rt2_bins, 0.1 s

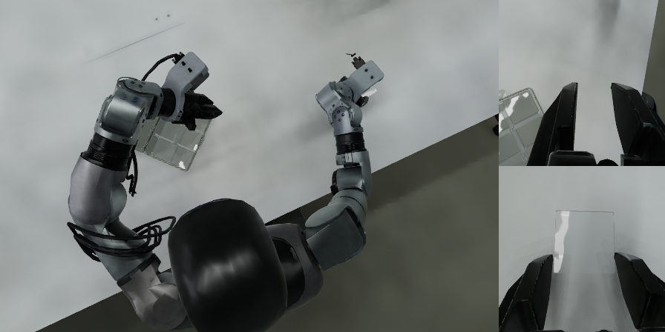R 252 -403 28, 9 -67 -74, -98 -18 4, 46. L 297 -48 213, -13 -67 -73, -89 -25 38, 26. Camera 94 -35 846, 11 -5 -99, -39 -92 0

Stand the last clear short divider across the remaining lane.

0 128 134 130 121 127 140 254 123 125 125 134 130 116 172
